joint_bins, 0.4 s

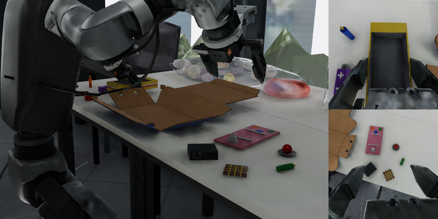R joints 18 -81 -56 -8 33 68 68, 221 -354 176, 58 19 -79, 31 -95 1, 86. L joints -25 45 6 -7 -70 67 32, 341 244 37, 66 5 -75, 6 -100 -1, 70. Camera -313 -909 326, 54 80 -27, 83 -56 0

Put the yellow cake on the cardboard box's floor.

128 128 128 128 128 128 128 255 116 173 119 115 125 142 62 175
